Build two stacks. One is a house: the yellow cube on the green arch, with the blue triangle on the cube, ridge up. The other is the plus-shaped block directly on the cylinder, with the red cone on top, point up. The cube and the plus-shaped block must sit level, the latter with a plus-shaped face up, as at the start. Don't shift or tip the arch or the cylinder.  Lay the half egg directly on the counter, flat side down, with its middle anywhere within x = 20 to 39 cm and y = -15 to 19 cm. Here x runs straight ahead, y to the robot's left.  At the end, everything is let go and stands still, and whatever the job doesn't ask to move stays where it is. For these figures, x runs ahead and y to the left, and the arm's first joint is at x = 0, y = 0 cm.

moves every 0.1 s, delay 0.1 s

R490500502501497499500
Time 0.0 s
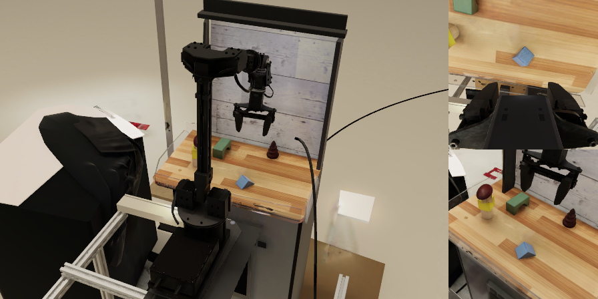C535 R520646470493598484402496522056

R483499507504495498500
R464501510506489498500
R451502514509486497500
R443503515510483497500
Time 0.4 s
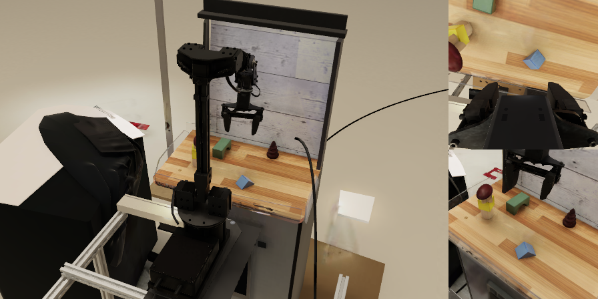C535 R511647472496599487401498512056

R441504515509482498500
R453507511507485499500
R466510508505489499500
R484512504503495499500
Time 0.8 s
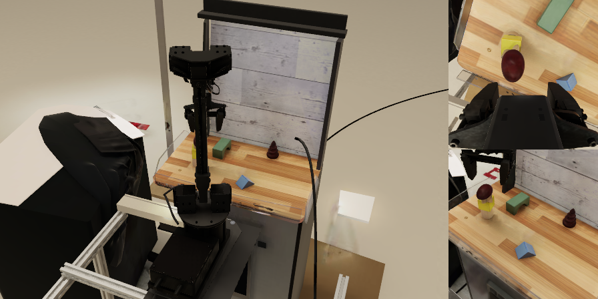C535 R491649476500600497400500490056

R496511503
R501510501
R502507502
R502504502
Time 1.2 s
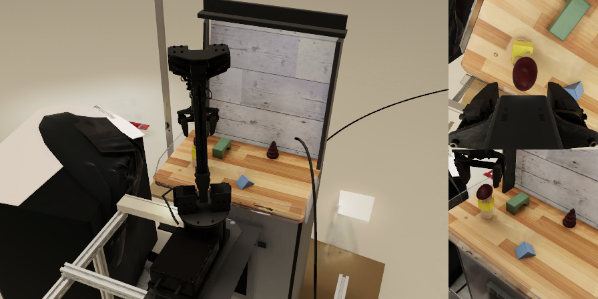C535 R488652477500600498401500487056

R502502502
R502501502
R501500502
R502500502
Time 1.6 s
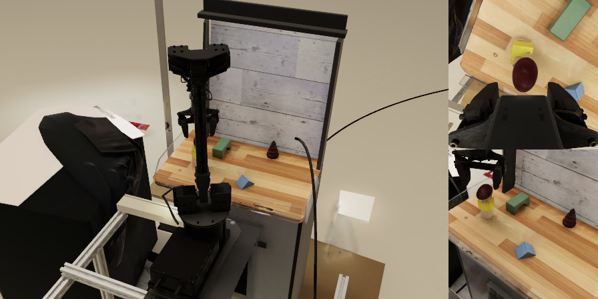C535 R488653477500600498401500487056

R501500502
hold
hold
hold
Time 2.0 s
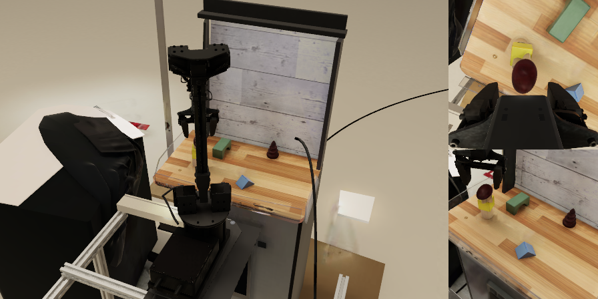C535 R488653477501600499401500487056

R500506500
R500511500
R500512499
R501510499
R500506499499501500488
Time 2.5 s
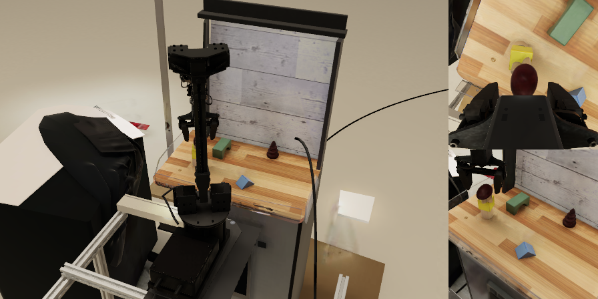C535 R488656477501600500401501487056

R500503499499500500488
R500501500500500500471
R500500500500500500476
R500500500500500500488
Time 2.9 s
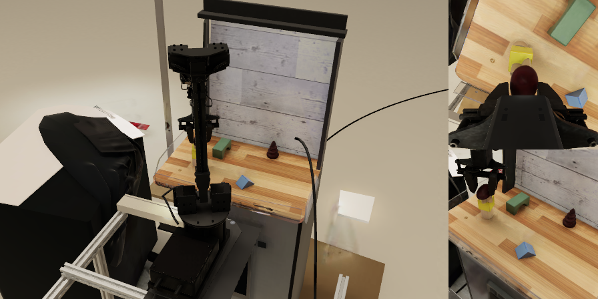C535 R488658477501600499401501488031

R500500500500500500494
R500500500500500500494
R500500500500500500494
R501487500500500500504
R502474500
R523481506
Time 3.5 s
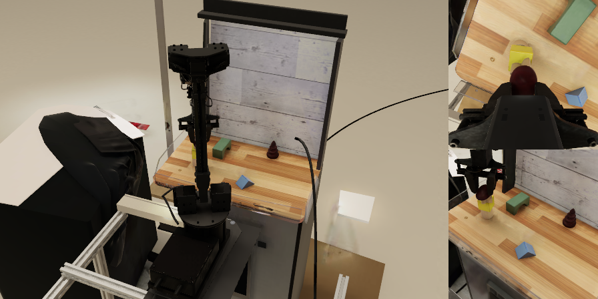C535 R488657476501600497401501488026

R543492513
R558510515502501500500
R563522516
R500500500500500500500
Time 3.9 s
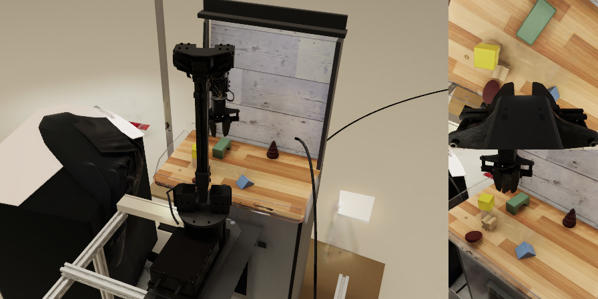C535 R504656480501600499401500484022

R500500500
R504500506502495500500
R507502502
R503499502
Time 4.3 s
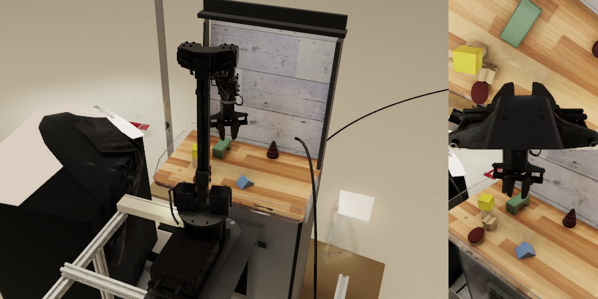C535 R506658481501600498401500485022

R501497503
R501497503
R501493494503501500500
R501488484505503500500
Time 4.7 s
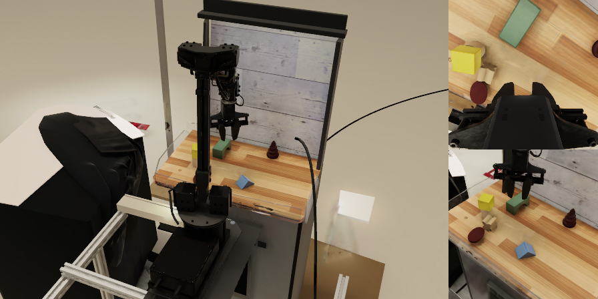C535 R506658480501600498401500485022

R501482466507506501529
R501477454509509502529
R501472445511512502516
R501470441513513501500
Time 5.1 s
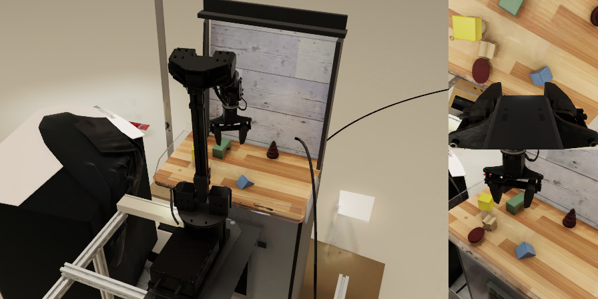C535 R507652466501600506400501492050

R501472442512512501500
R501475444511512501500
R501483457510510500500
R501491469508508499500
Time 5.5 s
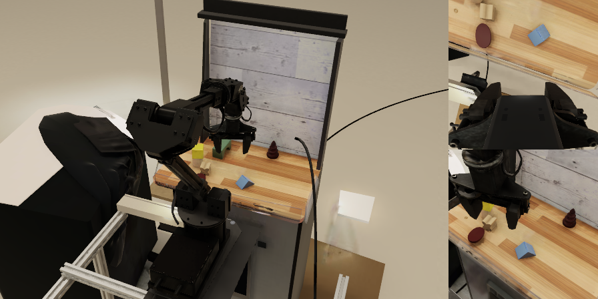C535 R508642445502598521400501507050

R500496483504505500500
R499499494501503501500
R498501498
R497501498
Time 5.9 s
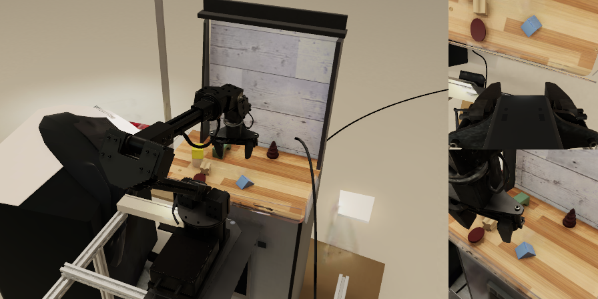C535 R509640439505596526401502512050

R497501499
R497501499
R498501499
hold
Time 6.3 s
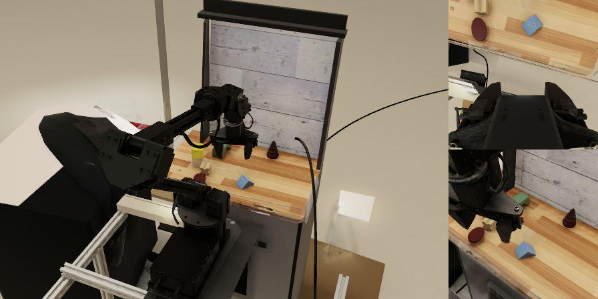C535 R509640439504597526401501512050

hold
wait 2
R496506505499499501500
R491512511497498501500
R484524520493496500500
